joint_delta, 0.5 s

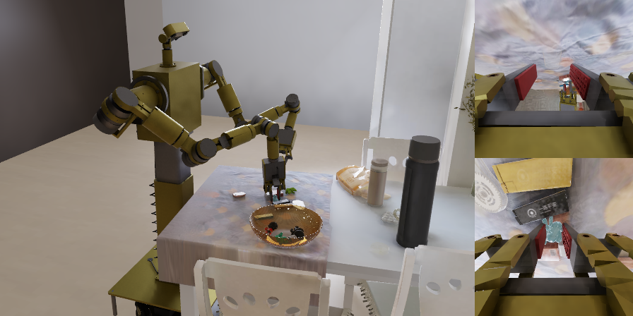R joints -44 111 -152 55 39 -82 -57, 476 29 22, -1 27 -96, -87 -47 -12, 24. L joints -119 -97 62 -92 -37 131 -89, 412 310 64, -3 -77 -64, 100 -5 1, 52. Camera 939 -1744 871, -32 88 -34, 94 34 0

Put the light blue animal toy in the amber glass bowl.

R552495512546529422501476 L500500500500500500500501
